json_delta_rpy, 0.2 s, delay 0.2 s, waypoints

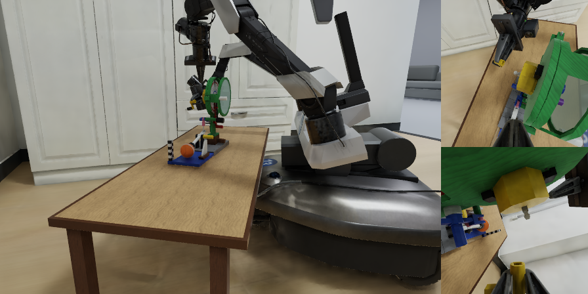R 447 -106 487, 5 99 -14, 28 12 95, 13. L 376 17 580, 11 -41 -91, -96 -27 1, 0. Camera 76 1048 600, 21 -95 -25, -98 -21 0

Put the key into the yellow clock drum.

{"right": {"position": {"x": -13.7, "y": 20.2, "z": 16.5}, "rotation": {"roll": 4.0, "pitch": -9.8, "yaw": 5.8}, "grip": 0.00}, "left": {"position": {"x": 0.2, "y": 0.3, "z": -0.1}, "rotation": {"roll": -0.2, "pitch": 0.2, "yaw": 0.4}}}
